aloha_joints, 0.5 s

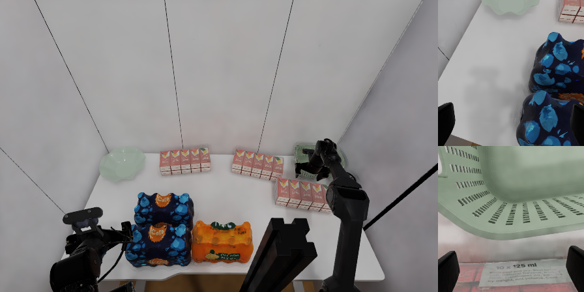R joints -9 136 -118 -1 68 0, 501 -387 67, 12 -2 -99, -16 -99 0, 90. L joints 25 25 -41 -6 65 8, 147 347 270, 65 21 -73, 29 -96 -2, 100. Camera -115 51 891, 70 -2 -72, 0 -100 3
[0.442, 0.443, -0.708, -0.113, 1.134, 0.146, 1.00, -0.163, 2.382, -2.057, -0.022, 1.188, 0.007, 0.90]

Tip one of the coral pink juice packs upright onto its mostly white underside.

[0.442, 0.443, -0.708, -0.113, 1.134, 0.146, 1.00, -0.162, 2.251, -1.717, -0.029, 1.065, 0.074, 0.90]
